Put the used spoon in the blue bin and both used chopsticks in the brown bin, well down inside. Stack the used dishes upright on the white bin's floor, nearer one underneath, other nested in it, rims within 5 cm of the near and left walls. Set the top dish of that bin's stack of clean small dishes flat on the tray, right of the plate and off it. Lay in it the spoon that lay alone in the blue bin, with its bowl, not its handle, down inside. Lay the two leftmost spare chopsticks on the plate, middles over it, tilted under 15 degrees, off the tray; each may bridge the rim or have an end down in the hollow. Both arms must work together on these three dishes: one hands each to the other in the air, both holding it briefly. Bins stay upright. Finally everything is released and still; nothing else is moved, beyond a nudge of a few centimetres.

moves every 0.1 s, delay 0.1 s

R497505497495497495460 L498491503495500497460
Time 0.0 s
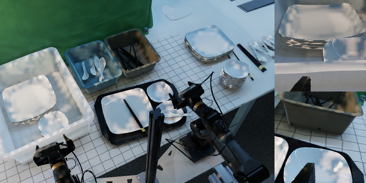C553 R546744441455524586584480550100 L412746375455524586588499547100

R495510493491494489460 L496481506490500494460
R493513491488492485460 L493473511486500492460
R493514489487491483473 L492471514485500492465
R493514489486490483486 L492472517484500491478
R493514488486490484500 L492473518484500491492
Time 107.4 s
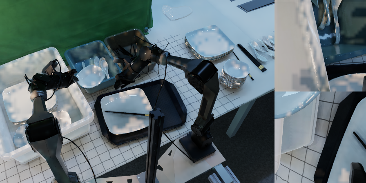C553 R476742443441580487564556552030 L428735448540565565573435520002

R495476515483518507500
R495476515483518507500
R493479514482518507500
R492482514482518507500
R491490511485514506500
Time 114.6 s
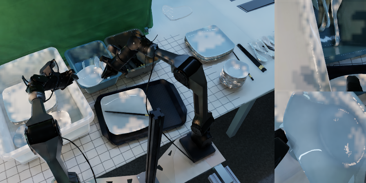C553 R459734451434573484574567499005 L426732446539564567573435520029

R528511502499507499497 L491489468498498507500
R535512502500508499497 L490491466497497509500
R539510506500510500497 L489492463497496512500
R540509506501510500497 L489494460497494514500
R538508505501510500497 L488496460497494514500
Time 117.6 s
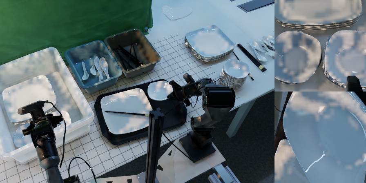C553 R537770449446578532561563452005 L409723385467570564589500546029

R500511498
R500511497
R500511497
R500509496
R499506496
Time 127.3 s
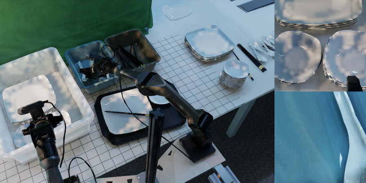C553 R429780491450578538587547517004 L409723385467570564589500546029

R501502500
R501502499
R501502499
R501493499
R501483499
R501475499
R500467500
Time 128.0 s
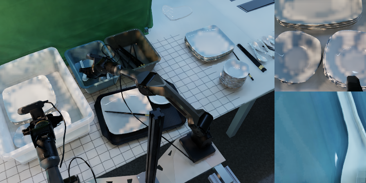C553 R430780491452579538588546516003 L409723385467570564589500546029

R499472501
R498480501
R498487501
R498491500
R499494500
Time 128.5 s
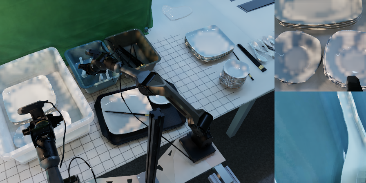C553 R430773491452579538587546515003 L409723385467570564589500546029

R499494500
R499494500
R499495500
R499496500
R499498500
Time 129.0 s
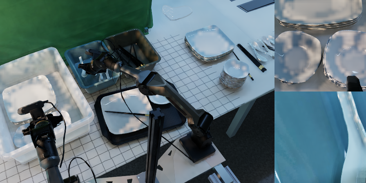C553 R430772491452579538587546516003 L409723385467570564589500546029

hold
hold
hold
R517489495499497499500
R535478490497493498500
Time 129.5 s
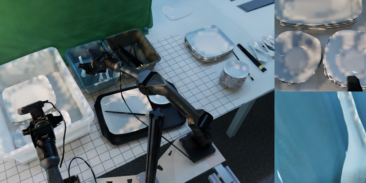C553 R431772491451579538587546516003 L409723385467570564589500546029

R543473489498492499500
R541472492499493501500
R537477491500493501500
R536483489500493500500
R537486487500493500500
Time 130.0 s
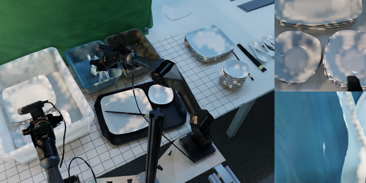C553 R447761486449581530586545524003 L409723385467570564589500546029

R536486488500494500500
R536488488500494500500
R537489488500494501500
R538490487500494501500
R539492486500494501500
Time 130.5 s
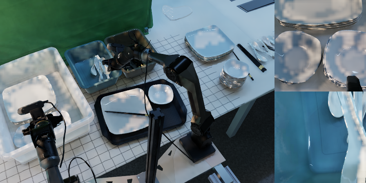C553 R463755481446580525583546531003 L409723385467570564589500546029

R539493486500494501500
R538494486500494501500
R538496485500494501500
R539498484500494500500
R539500482500493500500
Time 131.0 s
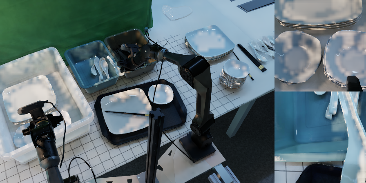C553 R480751475443579522580547538003 L409723385467570564589500546029

R539502481500493501500
R539504480499493501500
R539505480499493501500
R538508480499493501500
R538510480500493502500
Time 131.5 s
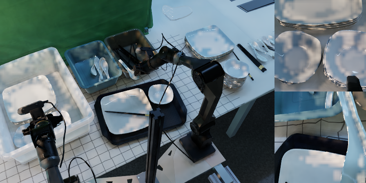C553 R498751469440578519576547545003 L409723385467570564589500546029

R536511481500493502500
R535515482499493502500
R534517483499493502500
R533519483499493502500
R531522485499494502500
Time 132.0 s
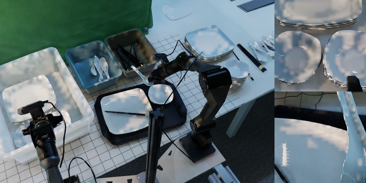C553 R514756464438576517572547551003 L409723385467570564589500546029

R530525486499494503500
R526524488499495503500
R520525489498496503500
R513525491497496502500
R509523492497497502500
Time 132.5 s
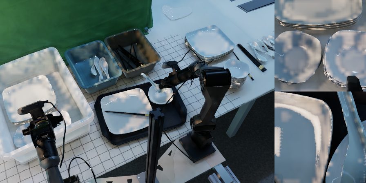C553 R527765460437576516569546555003 L409723385467570564589500546029

R507519493497497503500
R503512494497498503500
R500511495497499502500
R498511495497499502500
R498512495497499502500
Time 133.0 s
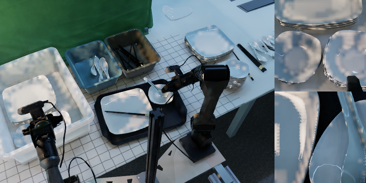C553 R530771459436576515568546557003 L409723385467570564589500546029

R498512496497499502500
R498511497497500502500
R498511497497500502500
R498510497497500502500
R498508496497500502500
